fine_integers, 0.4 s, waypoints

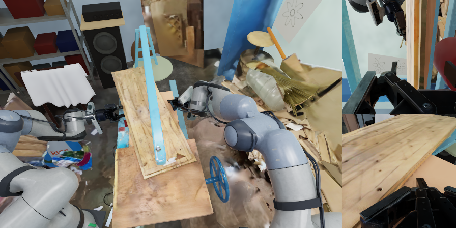R 746 82 12, 43 83 -36, 89 -46 -1, 0. L 641 355 5, 34 -94 0, 0 0 -100, 72. Camera -111 -18 940, 63 7 -77, 11 -99 0
74590,8247,1208,-18702,-11343,-12841,36,64083,35523,465,-3513,20362,-20355,7248

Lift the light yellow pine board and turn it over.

73305,10578,1129,-18792,-11393,-12922,39,64068,35511,461,-3519,20355,-20359,7260
